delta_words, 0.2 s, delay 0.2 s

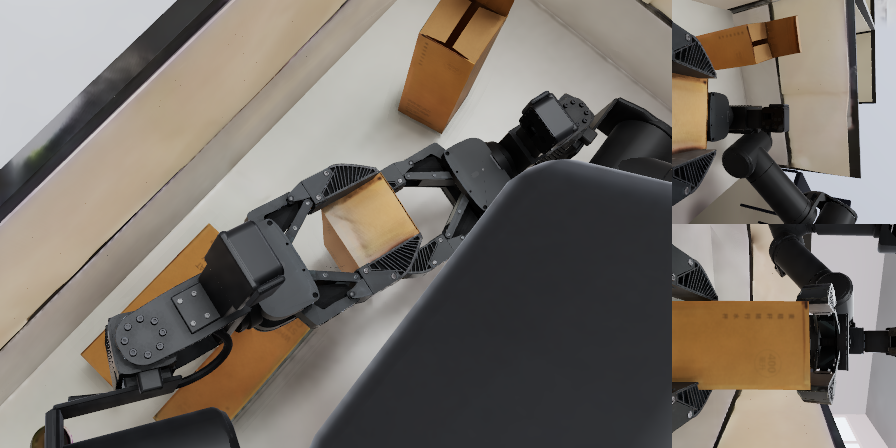R 32 694 117, -83 -14 -54, -54 0 84, 66. L 49 598 127, 79 34 51, 54 0 -84, 66. Camera 856, 0 98 19, 100 0 0

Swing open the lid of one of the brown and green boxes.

R near 1 tipaway 0 close 10 L left 1 up 5 near 1 tipaway 0 close 7
